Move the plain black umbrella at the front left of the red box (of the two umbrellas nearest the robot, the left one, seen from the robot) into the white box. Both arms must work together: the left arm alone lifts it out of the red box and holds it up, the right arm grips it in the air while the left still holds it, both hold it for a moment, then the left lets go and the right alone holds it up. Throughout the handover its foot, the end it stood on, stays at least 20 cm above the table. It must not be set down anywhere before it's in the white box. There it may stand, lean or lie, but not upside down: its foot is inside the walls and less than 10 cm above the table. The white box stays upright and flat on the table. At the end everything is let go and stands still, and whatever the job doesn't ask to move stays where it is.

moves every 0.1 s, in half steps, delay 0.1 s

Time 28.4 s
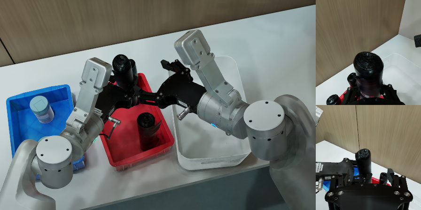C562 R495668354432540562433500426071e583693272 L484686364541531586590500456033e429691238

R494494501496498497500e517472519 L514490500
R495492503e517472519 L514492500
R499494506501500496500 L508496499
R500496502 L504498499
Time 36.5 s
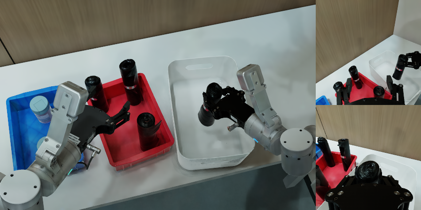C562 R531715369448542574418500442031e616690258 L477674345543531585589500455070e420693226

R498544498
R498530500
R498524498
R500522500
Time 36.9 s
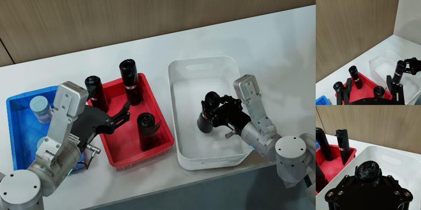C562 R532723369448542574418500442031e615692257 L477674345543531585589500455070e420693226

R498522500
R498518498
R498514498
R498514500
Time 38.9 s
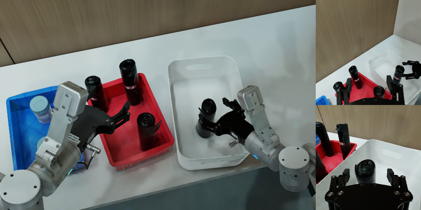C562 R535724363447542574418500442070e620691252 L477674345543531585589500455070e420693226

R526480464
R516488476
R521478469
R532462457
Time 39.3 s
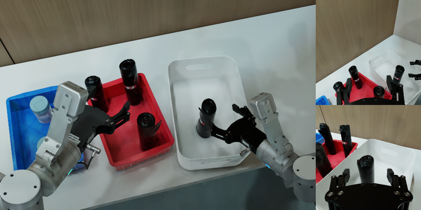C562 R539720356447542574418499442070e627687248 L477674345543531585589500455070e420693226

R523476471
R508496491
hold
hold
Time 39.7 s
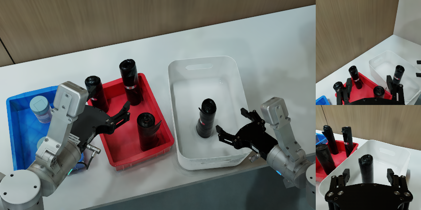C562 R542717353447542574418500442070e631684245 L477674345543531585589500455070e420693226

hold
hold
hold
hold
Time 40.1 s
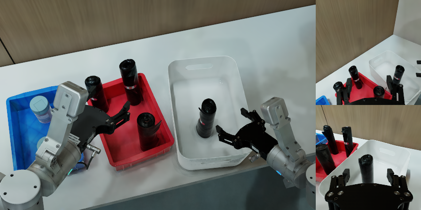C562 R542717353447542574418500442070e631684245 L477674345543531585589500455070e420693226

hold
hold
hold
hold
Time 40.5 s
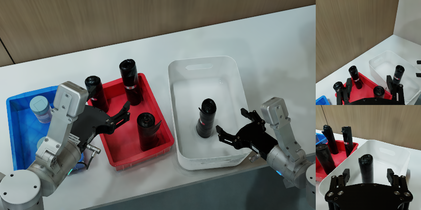C562 R542717353447542574418500442070e631684245 L477674345543531585589500455070e420693226

hold
hold
hold
hold
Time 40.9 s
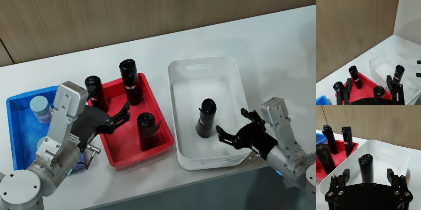C562 R542717353447542574418500442070e631684245 L477674345543531585589500455070e420693226

done
